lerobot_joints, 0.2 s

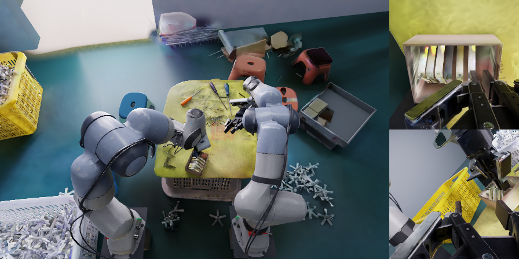R joints -4 59 -10 -77 42 49 62, 442 -225 135, -76 65 2, 48 58 -66, 50. L joints -41 14 -4 -136 -12 148 78, 343 -62 61, -10 -6 -99, 92 -38 -7, 13. Camera -190 -26 1188, 52 -1 -85, -2 -100 0
{"right_j1.pos": -3.9, "right_j2.pos": 58.9, "right_j3.pos": -9.8, "right_j4.pos": -77.2, "right_j5.pos": 42.3, "right_j6.pos": 49.0, "right_j7.pos": 62.2, "right_grip.pos": 56, "left_j1.pos": -40.9, "left_j2.pos": 14.4, "left_j3.pos": -4.2, "left_j4.pos": -135.6, "left_j5.pos": -11.8, "left_j6.pos": 148.2, "left_j7.pos": 77.5, "left_grip.pos": 15}

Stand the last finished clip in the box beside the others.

{"right_j1.pos": -3.9, "right_j2.pos": 58.9, "right_j3.pos": -9.8, "right_j4.pos": -77.2, "right_j5.pos": 42.3, "right_j6.pos": 49.0, "right_j7.pos": 62.2, "right_grip.pos": 57, "left_j1.pos": -41.0, "left_j2.pos": 9.8, "left_j3.pos": -3.9, "left_j4.pos": -135.4, "left_j5.pos": -10.9, "left_j6.pos": 142.9, "left_j7.pos": 76.3, "left_grip.pos": 14}
